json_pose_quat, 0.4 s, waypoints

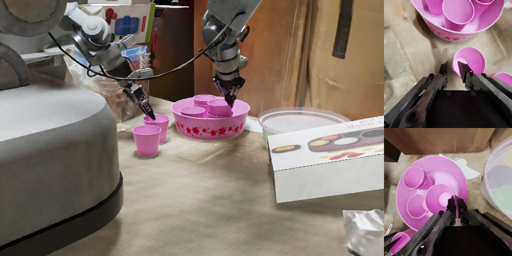R 538 -69 104, 46 24 -86, 23 -96 -14, 5. L 373 108 67, 43 -29 -86, -34 -93 14, 24. Camera -413 -821 451, 68 66 -33, 69 -72 0
{"right": {"position": [0.538, -0.069, 0.104], "rotation": [0.099, -0.958, -0.096, -0.249], "gripper": 0.005}, "left": {"position": [0.373, 0.108, 0.067], "rotation": [0.112, 0.952, -0.151, 0.242], "gripper": 0.024}}

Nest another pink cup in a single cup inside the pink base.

{"right": {"rotation": [0.101, -0.958, -0.100, -0.249], "gripper": 0.030}, "left": {"position": [0.373, 0.109, 0.067], "rotation": [0.112, 0.952, -0.152, 0.243], "gripper": 0.000}}
